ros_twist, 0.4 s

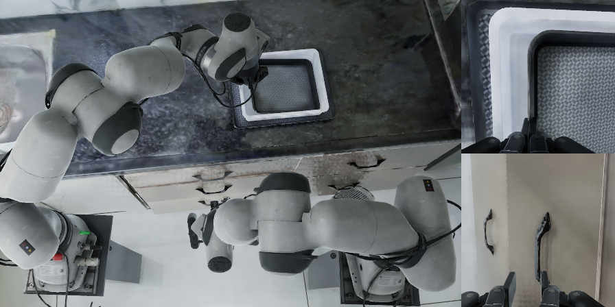R 156 27 -199, 64 9 -77, 76 11 64, 30. L 519 -81 66, 1 -15 -99, 13 -98 15, 4. Camera -148 -22 1326, 32 0 -95, 3 -100 1

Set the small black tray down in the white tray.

right_twist: {linear: {x: 0.000, y: 0.000, z: 0.000}, angular: {x: 0.00, y: 0.00, z: 0.00}}
right_gripper: {position: 0.030}
left_twist: {linear: {x: -0.001, y: -0.004, z: -0.027}, angular: {x: 0.19, y: 0.03, z: 0.00}}
left_gripper: {position: 0.000}
